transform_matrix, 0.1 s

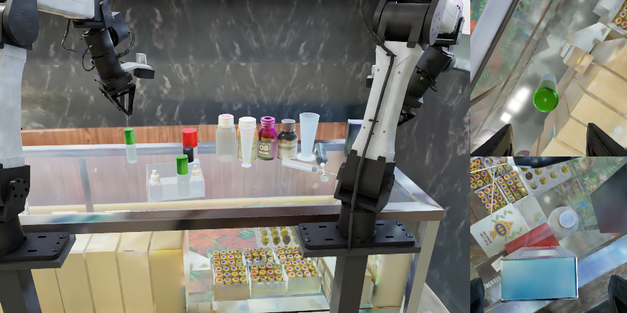R 281 -478 135, 19 38 -90, 89 -47 -1, 81. L 379 168 156, 17 -20 -97, -85 -53 -4, 51. Camera -561 -50 409, 92 -6 -39, -7 -100 0
right matrix: 0.424 0.885 0.192 0.281 0.799 -0.465 0.382 -0.478 0.428 -0.009 -0.904 0.135; gripper: 0.081
left matrix: 0.504 -0.847 0.167 0.379 -0.825 -0.530 -0.196 0.168 0.255 -0.039 -0.966 0.156; gripper: 0.051

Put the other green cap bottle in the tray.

right matrix: 0.424 0.885 0.192 0.280 0.798 -0.465 0.383 -0.477 0.428 -0.008 -0.904 0.135; gripper: 0.082
left matrix: 0.481 -0.866 0.141 0.381 -0.834 -0.501 -0.231 0.163 0.270 -0.006 -0.963 0.146
